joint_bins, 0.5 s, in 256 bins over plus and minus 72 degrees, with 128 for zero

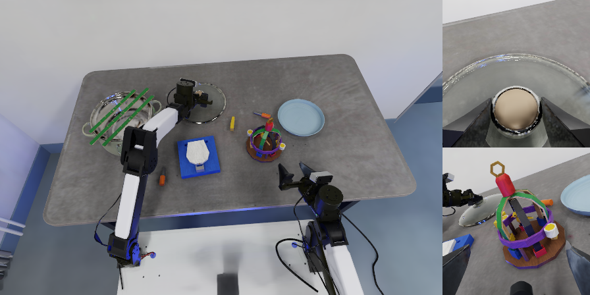R joints 2 -1 1 -11 -15 23, 231 -246 132, 94 29 -20, 19 -89 -42, 88. L joints -21 145 115 -1 0 1, 639 62 59, 79 -30 -54, -35 -94 0, 46. Camera -118 -3 891, 50 -2 -87, -7 -100 -2

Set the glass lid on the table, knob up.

128 128 128 128 128 128 255 128 127 128 127 128 128 198
